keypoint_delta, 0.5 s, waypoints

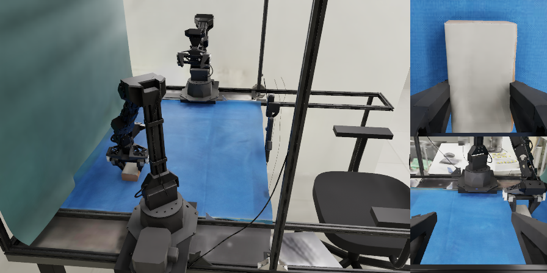R -58 481 1363, -10 4 -99, -99 -3 10, 73. L -271 752 989, 1 98 22, 100 1 -9, 46. Camera 775, 0 52 85, 100 0 0

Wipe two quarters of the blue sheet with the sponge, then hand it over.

R500500500500500500500500500 L628503487485500496525501494
